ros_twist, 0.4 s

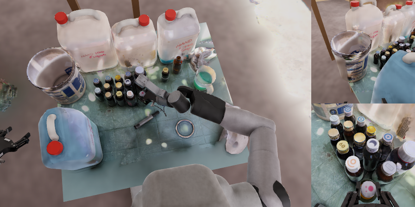R 491 43 115, 49 50 -72, 71 -70 0, 28. L 363 525 290, 71 -41 -57, -50 -87 0, 70. Camera 112 55 1087, 31 -6 -95, -20 -98 0

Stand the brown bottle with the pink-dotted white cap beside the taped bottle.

right_twist: {linear: {x: -0.006, y: -0.016, z: 0.050}, angular: {x: 0.00, y: -0.01, z: 0.00}}
right_gripper: {position: 0.000}
left_twist: {linear: {x: 0.000, y: 0.000, z: 0.000}, angular: {x: 0.00, y: 0.00, z: 0.00}}
left_gripper: {position: 0.070}
